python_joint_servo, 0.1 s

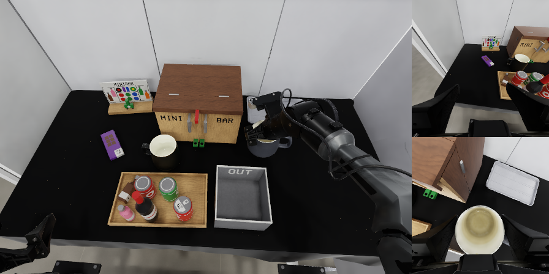R joints 15 93 -69 -5 43 -1, 393 -211 138, 48 10 -87, 32 -95 7, 88. L joints 1 0 -29 2 64 -5, 109 319 198, 84 7 -53, 10 -99 2, 99. Camera 21 -49 638, 57 1 -82, 2 -100 0
right.servo_j([0.270, 1.628, -1.210, -0.091, 0.756, -0.014])
right.gripper.move(0.088)
left.servo_j([0.010, 0.001, -0.513, 0.041, 1.112, -0.083])
left.gripper.move(0.099)

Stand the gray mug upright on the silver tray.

right.servo_j([0.182, 1.689, -1.384, -0.044, 0.862, 0.056])
right.gripper.move(0.078)
